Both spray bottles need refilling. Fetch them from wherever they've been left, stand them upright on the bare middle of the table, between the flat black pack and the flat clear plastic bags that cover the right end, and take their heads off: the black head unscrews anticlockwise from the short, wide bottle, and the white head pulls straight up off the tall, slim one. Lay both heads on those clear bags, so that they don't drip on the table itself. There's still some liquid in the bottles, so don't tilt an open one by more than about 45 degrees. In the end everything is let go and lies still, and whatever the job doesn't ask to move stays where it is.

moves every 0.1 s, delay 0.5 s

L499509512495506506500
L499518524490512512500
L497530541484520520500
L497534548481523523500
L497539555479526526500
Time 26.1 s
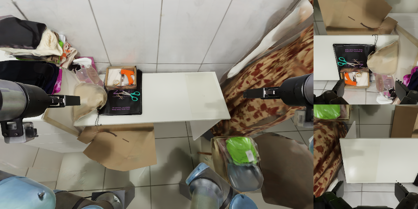C562 R595596314497588547400499496088 L432597306499588547400501495087

L497539555478526526500
L497539556478527526500
L496539556478527526500
L497539556479527527500
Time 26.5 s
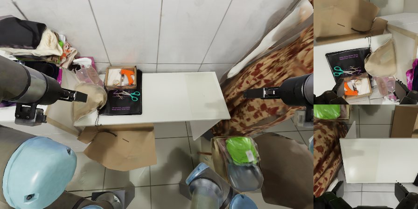C562 R595596314497588547400499496088 L432604315490593536402485513087

L496539556479527527500
L497538557478527527500
L496538557478527526500
L497538557478527527500
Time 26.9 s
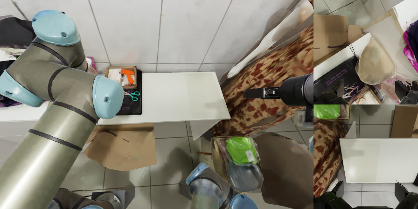C562 R595596314497588547400499496088 L431618336467593517422464551087

L497539557478527527500
L498539558478527527500
L498539558478527526500
L490537553481523523500
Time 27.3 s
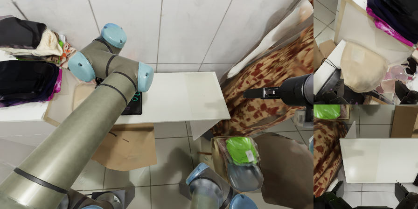C562 R595596314497588547400499496088 L430632357441580509459461583087

L483536547484520520500
L476527530491511511500
L474520516496505504500
L483509504
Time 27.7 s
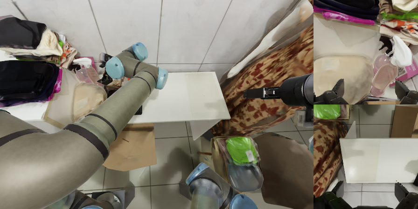C562 R595596314497588547400499496088 L429646378420559514502480598087

L492506501
hold
hold
hold
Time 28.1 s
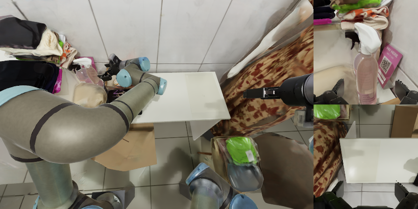C562 R595596314497588547400499496088 L423658393413544523526500597087

hold
L490506503
L480512505500499501500
L471516507
L471516507
L471513508
L472513506
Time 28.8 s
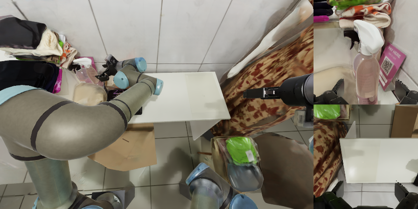C562 R595596314497588547400499496088 L420660394414545523526500597087

L476512505
L479511505
L487506503499500501460
L494502502500500501460
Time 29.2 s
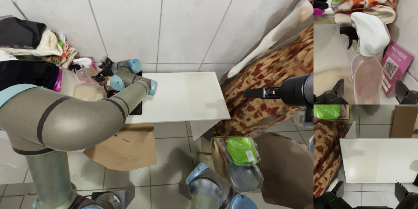C562 R595596314497588547400499496088 L410665396413544522525500597087

L500499500500500500460
L500500500500500500460
L500500500500500500460
L500500500500500500460
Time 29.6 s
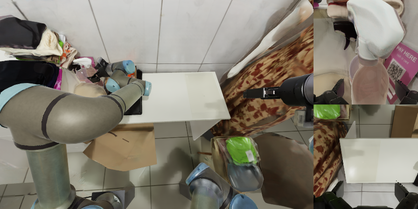C562 R595596314497588547400499496088 L402669398413544522525501597087

L500500500500500500460
hold
L505496501500500503490
L509492501499500506490
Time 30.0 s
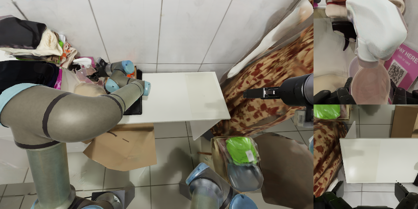C562 R595596314497588547400499496088 L401669398413543522525501597060

L515482503499501507490
L517475503500501507490
L514457503501504503490
L508443502501507500490
L510434500500513497490
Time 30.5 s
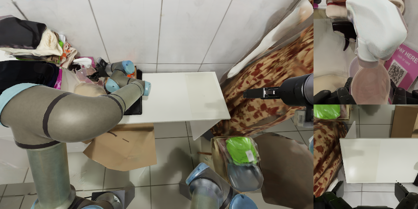C562 R595596314497588547400499496088 L402669398412542522525502597060

L517436499499515496490
L542455497499522497490
L560476495500526497490
L576494493500530498490
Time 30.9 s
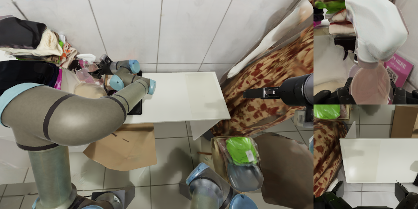C562 R595596314497588547400499496088 L407658399410536525528504596060

L575495493500530498490
R491503513498500500475 L577497494499530498490
R482506526495500500475 L576497494500530498490
R470510544492499501476 L577499494500529498490
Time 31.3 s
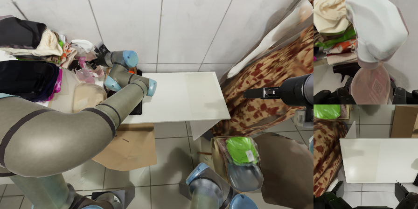C562 R595596314497588547400499496088 L416639398419540543548504587060

R465512551490499501494 L576500493500529499490
R460514557489499501500 L576502494500527499490
R460514558489500500500 L576504495500526499490
R460514559490500500500 L576507497500524498490
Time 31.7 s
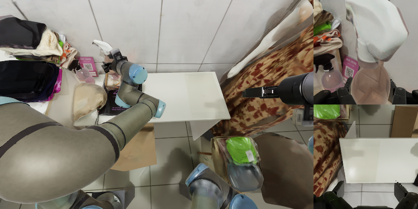C562 R593597317497589546400499496077 L444639396442542570578503563060

R460513559490499500500 L576512498500524499490
R459514559489499501500 L576515499500522499490
R459514558489499501500 L575516500500521500490
R459514558489500501500 L575517500500520500490
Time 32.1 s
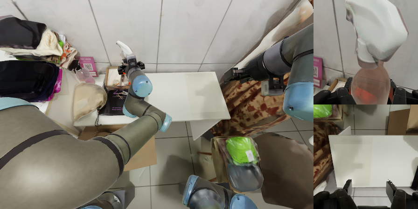C562 R580601335496594534400497496062 L472639393471543585595502531060

R460514558489500500500 L574518500500520500490
R460515559489500500500 L575519500500520500490
R460517559489499501500 L574518501500519499490
R465527549491499501500 L562526501501516499490
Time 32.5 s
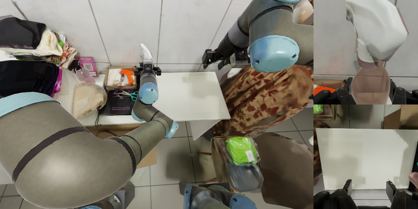C562 R566606357495598521400496495062 L500644392498544590600500502060

R471537539492499501500 L550533500501513499490
R483540519496500500500 L526537500500507500490
R492535508 L512532500
R498520499 L501519500
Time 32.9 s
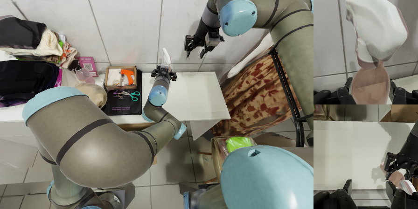C562 R551611379494600508400494496062 L527651392521544587597500477060

R499507500 L500507501
hold
hold
hold
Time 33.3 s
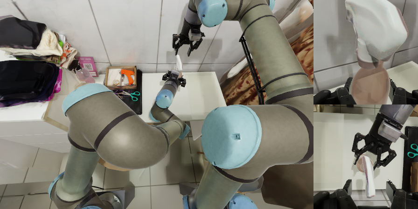C562 R542623391493600499400493495062 L543663392533544583593500463060

hold
L500500500
L500501500
L500503500
L500503500
L500503500
L500503500
L500503500
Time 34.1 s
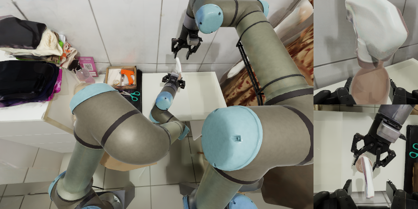C562 R542626391493600500400493495062 L543666392533544583593500463060

hold
L500502500
L500502500
L500503500
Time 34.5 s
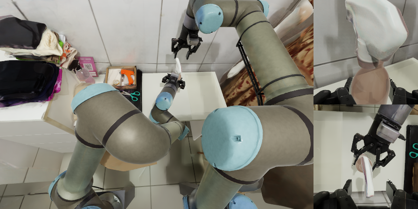C562 R542626391493600500400493495062 L543667392533544583593500463060

L500502500
L501503500
L501503500
L500503500
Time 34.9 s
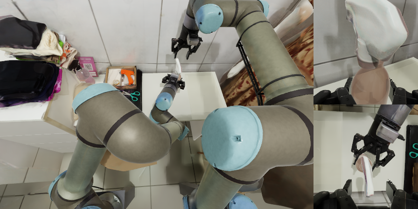C562 R542626391493600500400493495062 L543668392533544583593500463060

L500502500
L500500500
hold
hold
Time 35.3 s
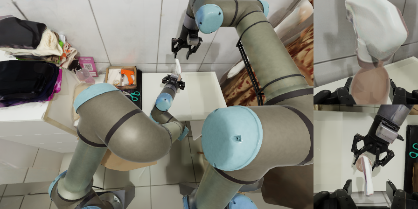C562 R542626391493600500400493495062 L543669392533544583593500463060

L500499500
L500498500
L500497501
L500497501
L500497500
L500498500
L500498500
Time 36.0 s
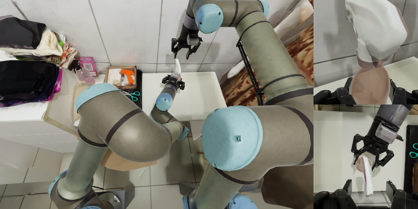C562 R542626391493600500400493495062 L543669392533544583593500463060

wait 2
R499514501500495500500
R498529503500489499500
R497540502500489499500
R497542502500492499500
R498537500500497500500
R498533500
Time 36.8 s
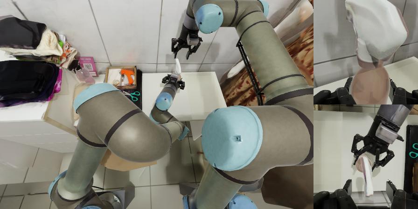C562 R542627391493600500400493495062 L543669392533544583593500463060

R499519500499500500460
R499509500499500500460
R500502500500500500460
R500502500500500500460
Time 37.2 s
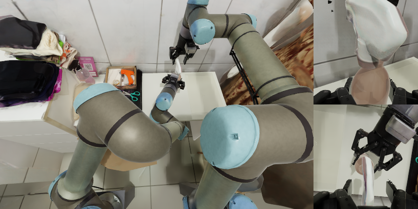C562 R541639392494600500402494484062 L543668392533544583593500463060

R500502500500500500474
R500502499499500500477
R500502499500500500477
R500502499500500500477
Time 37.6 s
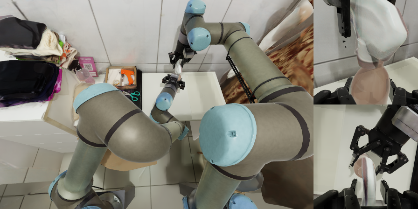C562 R540645392494600499402494483035 L543668392533544583593500463060

hold
hold
hold
R500497500 L500500500
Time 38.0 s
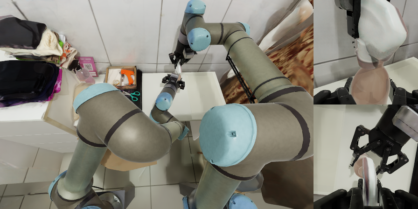C562 R540645392494600499402494483023 L543668392533544583593500463060

R500492500 L500501500
R500488500
R500486500 L500504500
R500481501 L499506499
R500476501 L499508499
R501482501 L499507499
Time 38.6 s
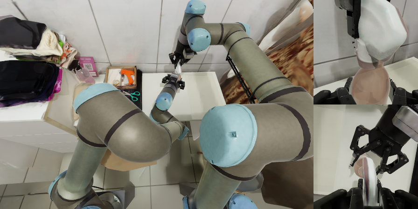C562 R540645392494600499402494483023 L543668392533543584593500463060

R501492500 L500505499
L500503499
hold
hold
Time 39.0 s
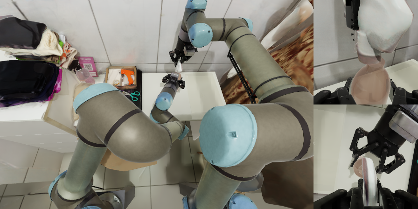C562 R540640392494600499402494483023 L543667392534543584593499463060

hold
hold
hold
hold
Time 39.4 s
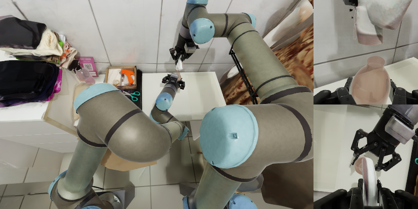C562 R540637392494600499402494483023 L543668392533544584593500463060

R508491501501500500490 L500501500500500500527
R515481502502500501490 L500502500500500500527
R539485504506500501490 L500502500500500500527
R555496506509500502490 L500501500500500500523
R569509507510500502490 L495492487500500500510
R567514507510500503490 L489485474
R563528506509500502490 L483475461
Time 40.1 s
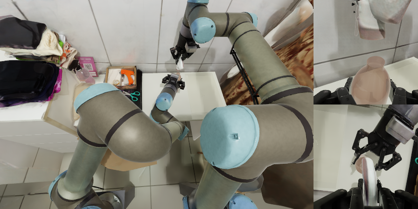C562 R542635392494600500402494483023 L543669392533544584593500463062

R557538505508500502490 L480472457501498499500
R547552505506500501490 L463471467502489500500
R540557504505500501490 L449472481503480501500
R533564503504500501490 L434476499504471502500
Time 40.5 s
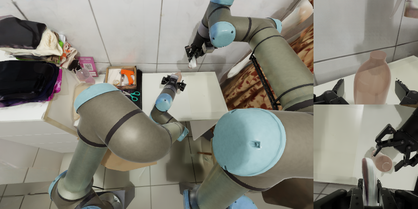C562 R562634394492599511402494482023 L542669389533544583593500463087

R532566502503500501490 L431479506504467502500
R524566502 L427481512505465502500
R518564501501500501490 L428480512505465502500
R508552500 L427483512505466502500
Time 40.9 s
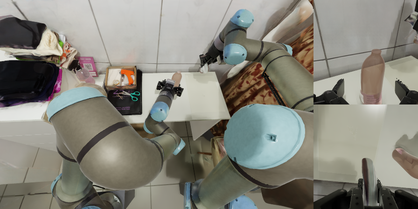C562 R582648396490597521402494482023 L532660376526543586596501470087

R503542499 L427485512504466501500
R499528499 L426491512504468501500
R499522499 L426494512504468501500
R499512499500500500514 L425501511504470502500
